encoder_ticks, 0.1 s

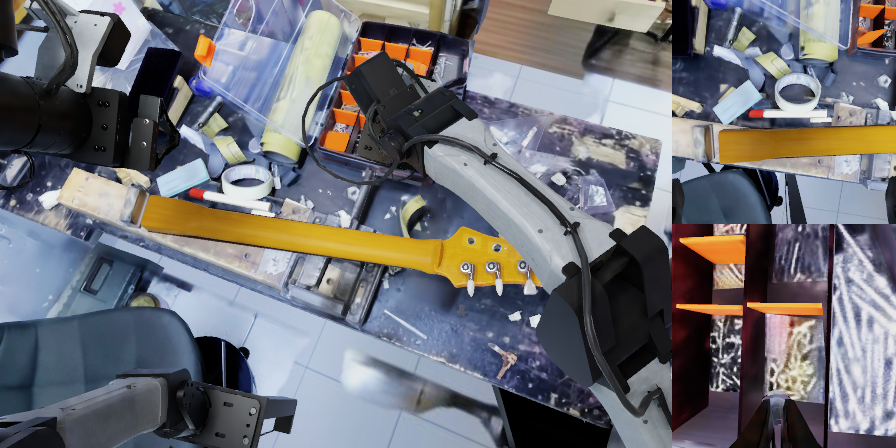R joints 46 148 135 -52 11 49, 442 96 65, 43 18 -89, -5 -98 -22, 7. L joints 12 78 98 -84 7 12, 278 350 314, 45 -2 -89, -2 -100 1, 98. Camera 70 40 721, 32 16 -93, 20 -97 -10
2569,3730,3589,1456,2168,2600,7,2187,2935,3160,1092,2123,2185,98

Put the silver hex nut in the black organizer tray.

2563,3743,3589,1495,2189,2583,0,2187,2935,3160,1092,2123,2185,98
